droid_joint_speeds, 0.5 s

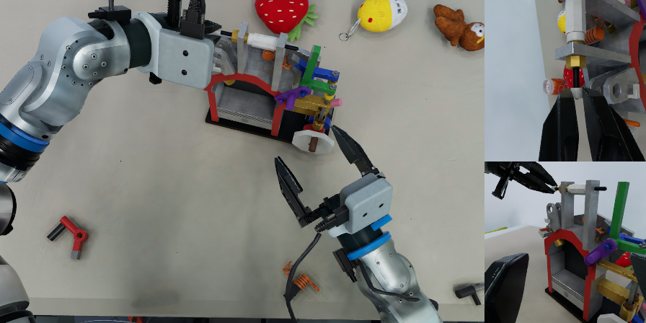R joints 4 -49 2 -45 49 7 2, 276 -125 198, 87 48 12, 48 -88 3, 80. L joints -89 57 -56 13 -11 5 -46, 409 -5 253, 53 -69 -49, -56 15 -82, 8. Camera 80 -42 663, 36 0 -93, 0 -100 0

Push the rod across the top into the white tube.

[0.00, 0.00, 0.00, 0.00, 0.00, 0.00, 0.00, 0.01, -0.03, -0.07, -0.02, -0.07, 0.01, 0.13, 0.03, 1.00]
